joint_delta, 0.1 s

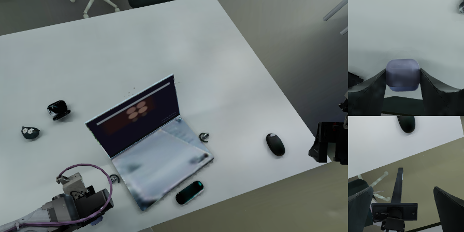R joints -11 85 111 -86 -5 -10, 277 -444 315, 50 -1 -87, 0 -100 1, 87. L joints -58 73 43 -59 -20 -90, 119 255 55, 30 18 -94, 53 -85 1, 46. Camera 64 -19 895, 47 0 -88, 4 -100 1

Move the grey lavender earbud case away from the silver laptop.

L496485475505499487493
